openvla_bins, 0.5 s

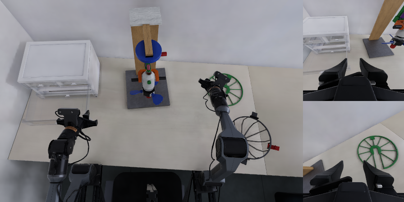R 329 -93 1045, 15 -36 92, 86 51 6, 56. L -306 54 841, 2 -49 87, 100 4 0, 34. Camera 1088, 2 -37 -93

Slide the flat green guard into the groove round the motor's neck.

172 137 152 81 134 128 147 128 128 128 128 128 128 88
